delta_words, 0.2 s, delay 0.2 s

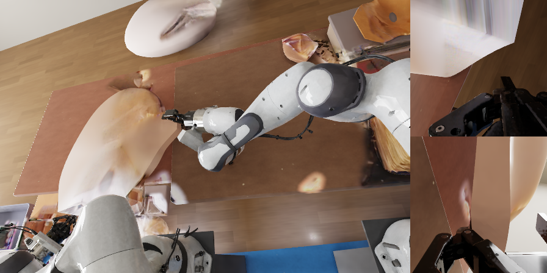R -380 741 491, -89 32 33, -33 -94 3, 71. L -912 913 184, 30 41 86, 44 74 -50, 0. Camera 856, -27 85 46, 95 30 0

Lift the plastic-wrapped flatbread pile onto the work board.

R left 3 up 10 tipleft 1 close 43 L left 4 down 2 away 14 tipaway 0 open 1
